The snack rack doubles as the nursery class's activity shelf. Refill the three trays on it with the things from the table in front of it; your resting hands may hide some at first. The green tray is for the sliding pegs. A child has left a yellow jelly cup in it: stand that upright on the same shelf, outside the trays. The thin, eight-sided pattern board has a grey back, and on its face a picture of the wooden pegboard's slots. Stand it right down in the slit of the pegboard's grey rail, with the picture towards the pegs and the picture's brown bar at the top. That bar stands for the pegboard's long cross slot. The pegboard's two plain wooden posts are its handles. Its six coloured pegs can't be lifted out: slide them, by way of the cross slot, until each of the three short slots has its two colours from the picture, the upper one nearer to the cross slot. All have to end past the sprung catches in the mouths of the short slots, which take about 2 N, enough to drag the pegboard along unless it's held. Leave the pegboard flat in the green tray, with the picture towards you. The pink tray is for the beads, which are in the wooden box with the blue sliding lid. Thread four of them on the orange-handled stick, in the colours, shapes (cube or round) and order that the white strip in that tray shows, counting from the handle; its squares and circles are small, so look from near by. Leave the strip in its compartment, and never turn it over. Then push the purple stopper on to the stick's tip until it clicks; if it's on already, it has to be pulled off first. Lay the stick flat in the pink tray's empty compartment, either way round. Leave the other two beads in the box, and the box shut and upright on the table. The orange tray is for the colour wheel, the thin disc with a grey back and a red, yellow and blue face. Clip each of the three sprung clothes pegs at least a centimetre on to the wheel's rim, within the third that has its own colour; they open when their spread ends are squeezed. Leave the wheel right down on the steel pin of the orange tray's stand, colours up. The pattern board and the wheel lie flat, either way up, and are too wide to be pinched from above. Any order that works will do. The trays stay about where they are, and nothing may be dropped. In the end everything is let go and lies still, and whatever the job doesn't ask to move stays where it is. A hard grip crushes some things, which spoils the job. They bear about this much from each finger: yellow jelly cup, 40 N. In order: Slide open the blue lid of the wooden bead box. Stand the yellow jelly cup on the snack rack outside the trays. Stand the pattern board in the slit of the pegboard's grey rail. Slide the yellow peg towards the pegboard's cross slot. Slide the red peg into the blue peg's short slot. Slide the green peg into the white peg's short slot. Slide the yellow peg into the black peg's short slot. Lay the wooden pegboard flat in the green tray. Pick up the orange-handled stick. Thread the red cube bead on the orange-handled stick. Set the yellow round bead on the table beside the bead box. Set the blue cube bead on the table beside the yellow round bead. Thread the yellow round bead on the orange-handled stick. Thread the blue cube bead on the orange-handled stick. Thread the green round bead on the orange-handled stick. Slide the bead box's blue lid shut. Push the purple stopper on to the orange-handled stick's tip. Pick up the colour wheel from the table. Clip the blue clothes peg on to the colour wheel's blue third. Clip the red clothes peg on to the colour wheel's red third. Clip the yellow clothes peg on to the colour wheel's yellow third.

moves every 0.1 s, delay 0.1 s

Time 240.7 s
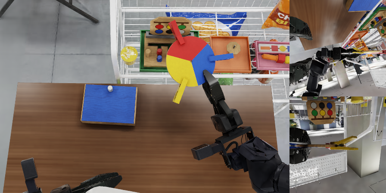C572 R548717338459470586516405474006e618673244 L491721267589519542530407478045e374651214

R527507519494512499494
R524506517495510499494
R523507517495511499494e500504495
R526509519494512498494e499505495
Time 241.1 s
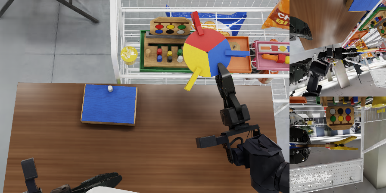C572 R559721345473478594510402480006e619673243 L491721267589519542530407478045e374651214

R521508515495510499494
R521507516495510499494
R523510518493512499494
R520507516494510499494
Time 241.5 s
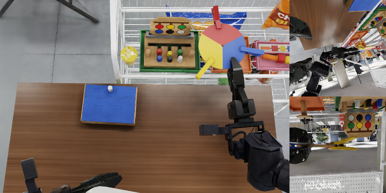C572 R571726352489489599504401489006e618674242 L491721267589519542530407478045e374651214

R517506516495509499494
R519508516496509499494
R517507515497508499494
R513505512497506499494
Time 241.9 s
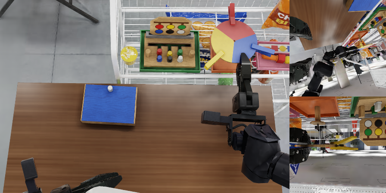C572 R579731357503497600502400497006e616675244 L491721267589519542530407478045e374651214

R506506508499503500494
R503508505500502500494
R502509503
R501507502
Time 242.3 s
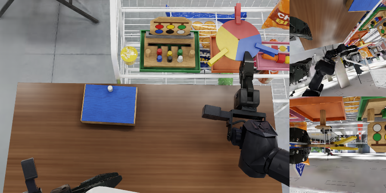C572 R582734360508500600501400500006e614677246 L491721267589519542530407478045e374651214

R501506502
R500506501500501500494
R500506501
R500506502
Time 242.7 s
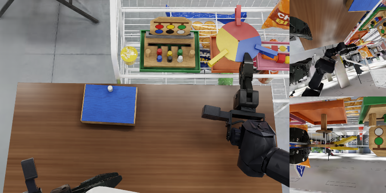C572 R583737360509500600501400500006e612679246 L491721267589519542530407478045e374651214

R501503502
hold
hold
hold
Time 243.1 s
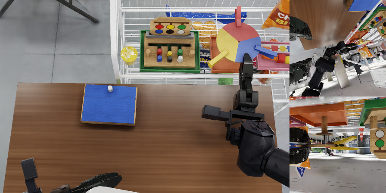C572 R583739360509500600501400500006e612679246 L491721267589519542530407478045e374651214

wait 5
R498501498
R496503497
R495504496
R497505497
R499507499
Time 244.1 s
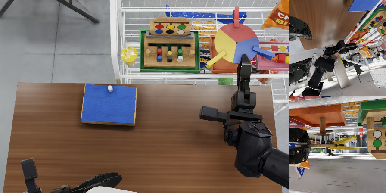C572 R582739360509499600501400499006e611680246 L491721267589519542530407478045e374651214

R500506499
R501503499
hold
hold
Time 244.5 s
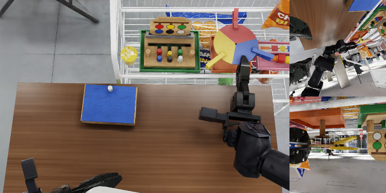C572 R582741359509499600501400499006e610681246 L491721267589519542530407478045e374651214

hold
R499502499
R499503499
R499504500
R500504500
R500503500
R500503499
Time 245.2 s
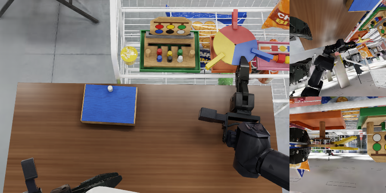C572 R582742359509500600501400499006e609682246 L491721267589519542530407478045e374651214

R500502500
R500502500
hold
hold
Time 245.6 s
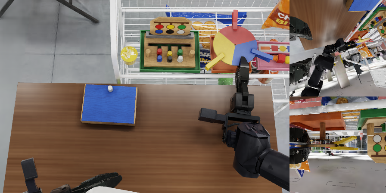C572 R582743359509499600501400499006e609682246 L491721267589519542530407478045e374651214

hold
R499503499
R499507499
R500509500
R501509500
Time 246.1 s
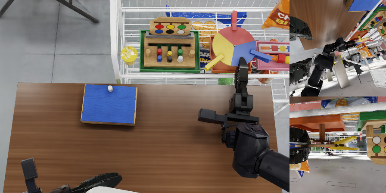C572 R581745359509500600501400499006e608683246 L491721267589519542530407478045e374651214

R501505500500500500516
R500503500500500500516
R500502499500500500514
R500501498500500500506
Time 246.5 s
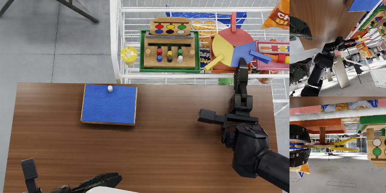C572 R582746359509499600501400499017e607684246 L491721267589519542530407478045e374651214

R499502483
R498501469
R499504474
R499499475
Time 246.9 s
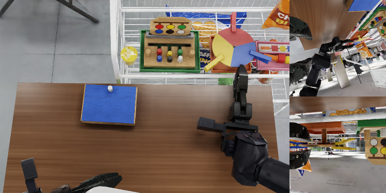C572 R581746352508498600501400498021e609684243 L491721267589519542530407478045e374651214

R500493473
R499495473
R498488469
R498481463
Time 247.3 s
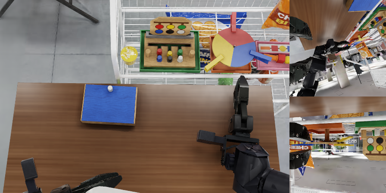C572 R580743342509498600500400498021e614682239 L491721267589519542530407478045e374651214

R498489476
R499498492e503501492
Re500502495
R502502499
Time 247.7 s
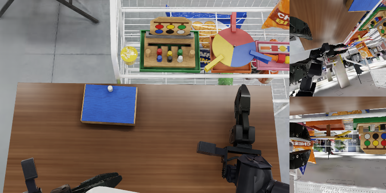C572 R579739334508498600501400498021e618680234 L491721267589519542530407478045e374651214

hold
hold
hold
hold
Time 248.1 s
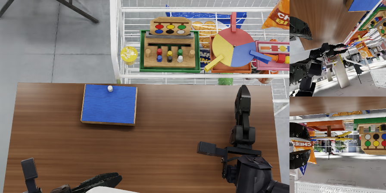C572 R579739334509499600501400499021e618680234 L491721267589519542530407478045e374651214

hold
hold
hold
hold
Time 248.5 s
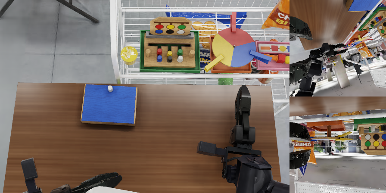C572 R579739334509499600501400499021e618680234 L491721267589519542530407478045e374651214

hold
hold
hold
hold
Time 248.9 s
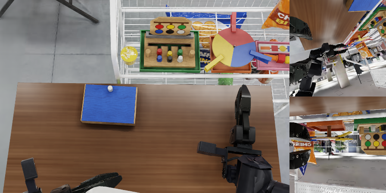C572 R579739334509499600501400499021e618680234 L491721267589519542530407478045e374651214

done
